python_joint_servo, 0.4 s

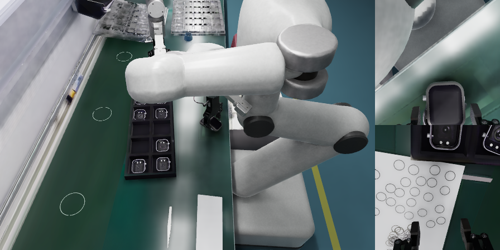R joints 104 47 -127 -104 25 33 55, 379 -208 118, 0 0 -100, 96 27 0, 47. L joints -85 4 124 -114 20 -11 -60, 153 5 40, -9 3 -100, 57 82 -3, 57. Camera 199 689 818, 5 -64 -77, -100 -8 0
right.servo_j([1.808, 0.825, -2.213, -1.821, 0.430, 0.579, 0.964])
right.gripper.move(0.047)
left.servo_j([-1.479, 0.062, 2.163, -1.984, 0.356, -0.196, -1.051])
left.gripper.move(0.057)

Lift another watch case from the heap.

left.servo_j([-1.473, 0.053, 2.168, -1.973, 0.356, -0.197, -1.052])
left.gripper.move(0.029)
